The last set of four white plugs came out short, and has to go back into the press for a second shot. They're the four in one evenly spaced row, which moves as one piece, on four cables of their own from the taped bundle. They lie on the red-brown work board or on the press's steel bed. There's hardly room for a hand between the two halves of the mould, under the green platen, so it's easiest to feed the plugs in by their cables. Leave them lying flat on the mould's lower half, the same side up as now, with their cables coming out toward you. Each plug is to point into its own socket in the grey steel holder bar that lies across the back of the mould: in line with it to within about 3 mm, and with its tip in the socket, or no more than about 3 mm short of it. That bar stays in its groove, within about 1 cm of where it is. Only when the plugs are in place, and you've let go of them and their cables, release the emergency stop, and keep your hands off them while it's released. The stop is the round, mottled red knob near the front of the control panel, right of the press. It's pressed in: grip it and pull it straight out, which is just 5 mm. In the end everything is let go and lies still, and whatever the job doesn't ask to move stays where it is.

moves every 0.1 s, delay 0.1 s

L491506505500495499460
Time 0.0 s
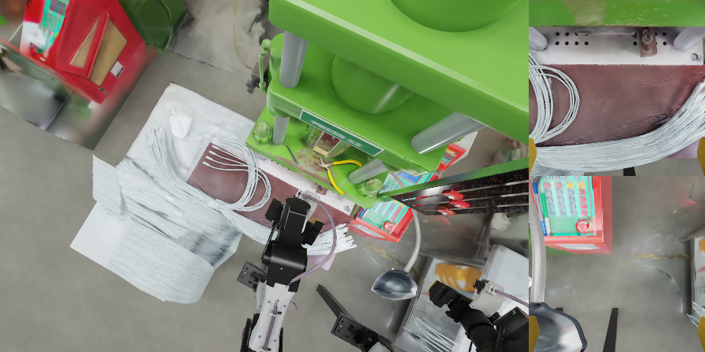C581 R633704206520589541589501453094 L524702261523588542589499454094

L483513510499489498460
L469523519499480496460
L460527524500473494460
L454531525500470493469
L454531524500469493488
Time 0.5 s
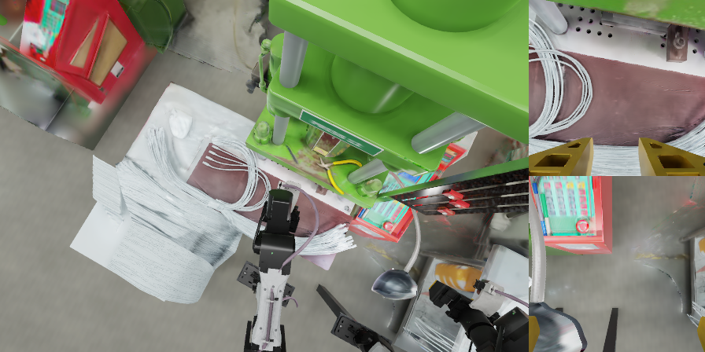C581 R633704206520589541589501453094 L513712268516589543597496475020

L454531525499468493500
L454533526498467493500
L453537528497466493500
L452539527497466493500
L452538527498465493500
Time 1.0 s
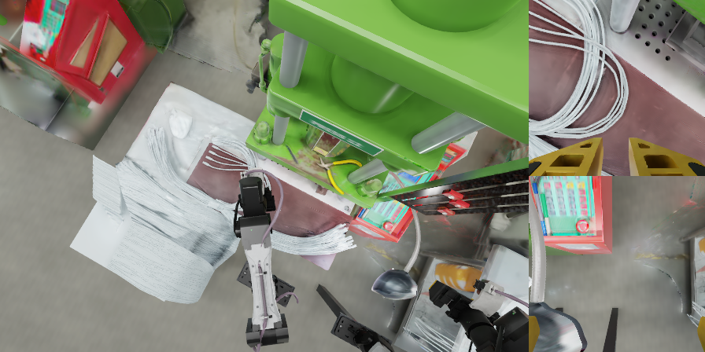C581 R633704206520589541589501453094 L495727280504589546598487516014

L452538526497464494500
L454538526497464494500
L454538527497464494500
L456537528498463495500
L457533531499463496500
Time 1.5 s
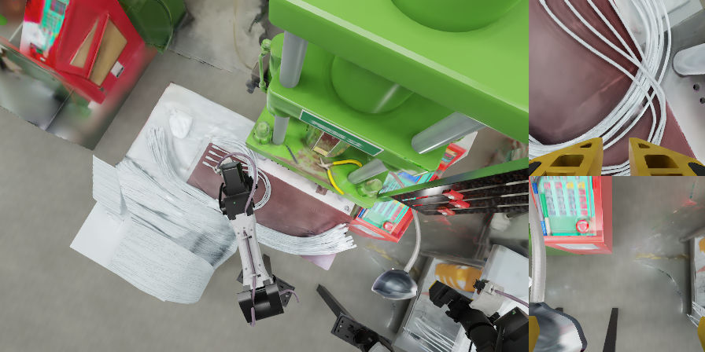C581 R633704206520589541589501453094 L478745291493592539580482557014

L460526536501462497500
L461523538503462497500
L465522536503463498500
L468521533503465498500
L472515528503470499500
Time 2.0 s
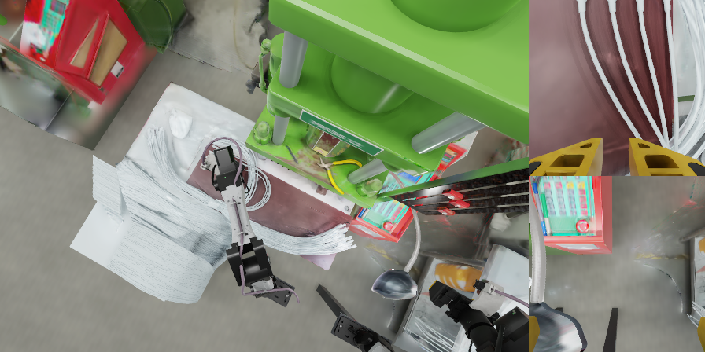C581 R633704206520589541589501453094 L467762303485595528547482586014

L476511524503475500500
L480504518503481501500
L483502514502485501500
L486498509502490502500
L487496507502493503500
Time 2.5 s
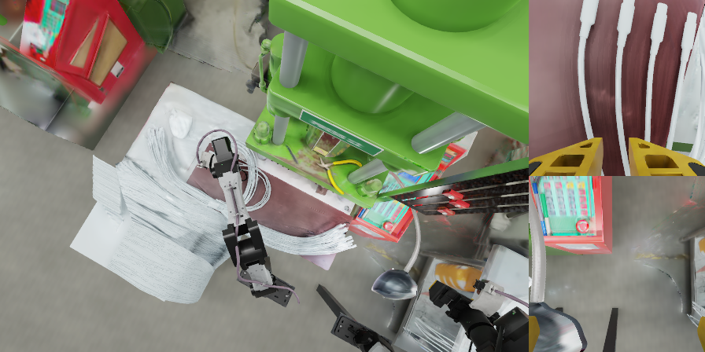C581 R633704206520589541589501453094 L462769309481595524525481595014

L489494505502495503500
L489494506502497503500
L489494506502497503500
L489494506502498503500
L491496504501498502500
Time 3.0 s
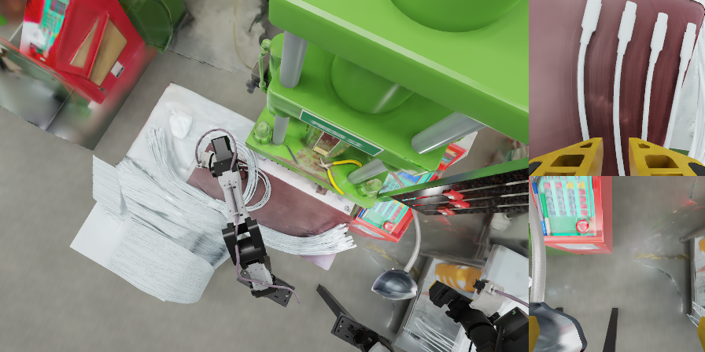C581 R633704206520589541589501453094 L461768310479595524521480596014

L495499502
L498500501
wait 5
L504506501
L507511501500501498500
L509513501
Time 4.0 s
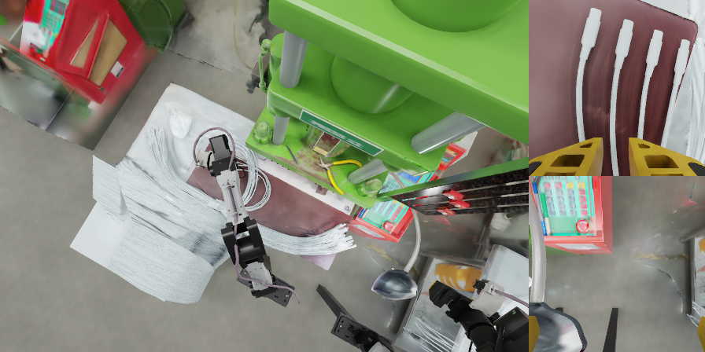C581 R633704206520589541589501453094 L459768311478594524520480596014

L510515500499501497500
L511517498499501497500
L512518498498501496500
L512518497498501496500
L513518497498501496500
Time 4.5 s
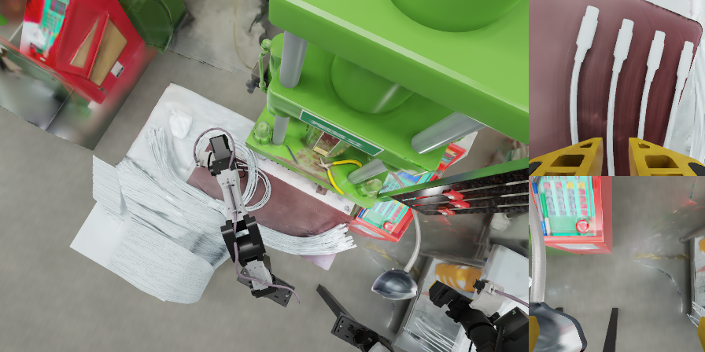C581 R633704206520589541589501453094 L459770312478594524519480596014

L514517497499501495500
L515515497499502496500
L514514497499502496500
L514512497499502496500
L514511497499502496500
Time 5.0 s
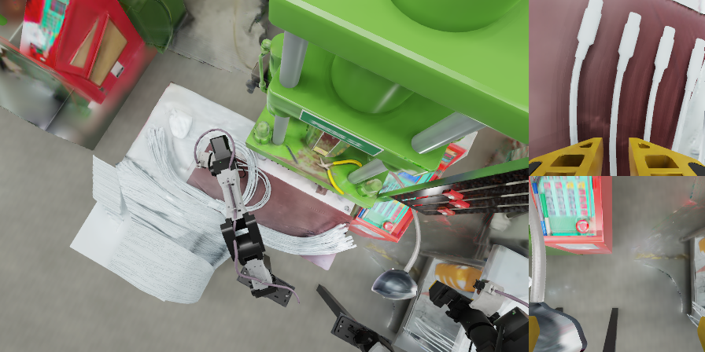C581 R633704206520589541589501453094 L459772312478595524517480596014

L513511497498503496500
L513511497499503497500
L512508498499503497500
L509504499
L505500501
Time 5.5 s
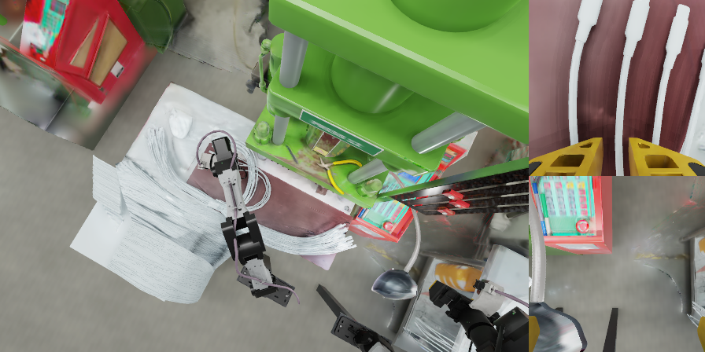C581 R633704206520589541589501453094 L462775311481595523518480596014

hold
hold
hold
L500500499500500501487
L500500499500500501487
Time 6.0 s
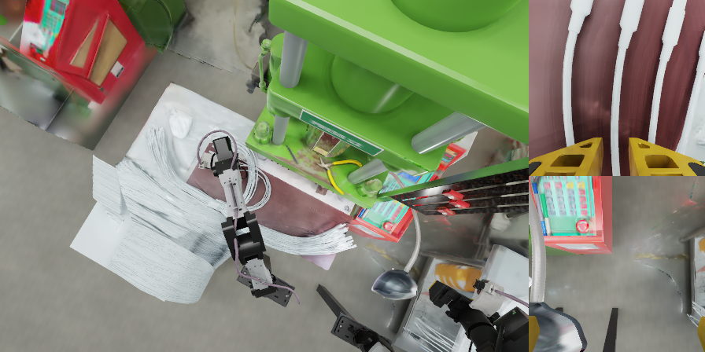C581 R633704206520589541589501453094 L463775311482596523518480596008

hold
L498498501
L498498501
L498492500
L498487499
L496479494501501503498
L495472489501502504498
L496466483502505506498
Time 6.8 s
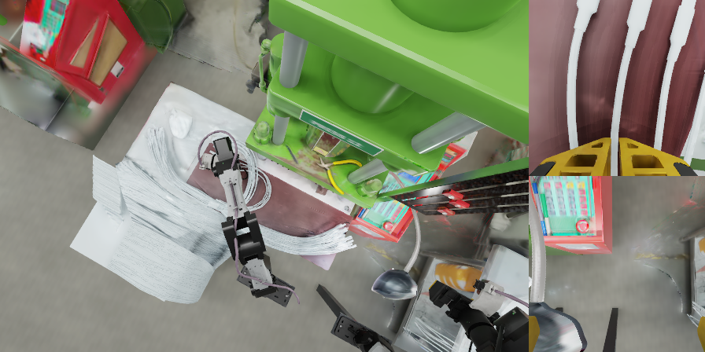C581 R633704206520589541589501453094 L463776310483596522519481596003

L495463481503506507498
L494469487503505506498
L492476495503502505498
L491483498502501504498
L491486498502500503498
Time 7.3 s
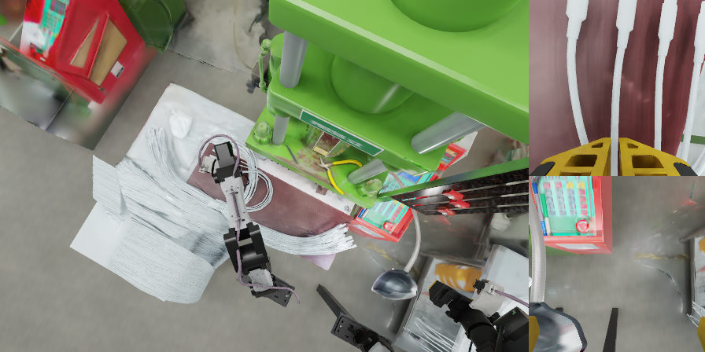C581 R633704206520589541589501453094 L464769305482595524526481595003

L492486498502499503498
L492486498502499503498
L493486499502499503498
L495489499
L496494499
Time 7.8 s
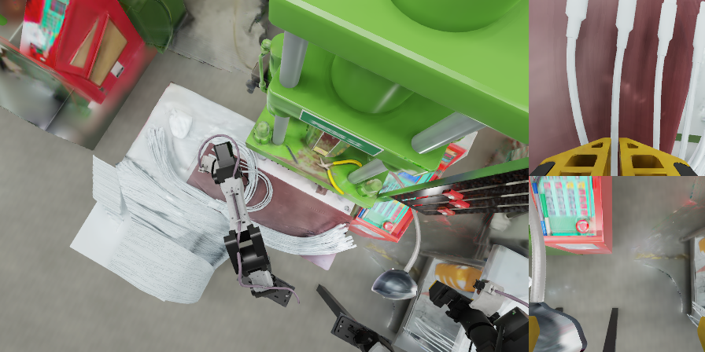C581 R633704206520589541589501453094 L464767305480595525527480594003

L497499498
L498500499
hold
hold
hold
hold
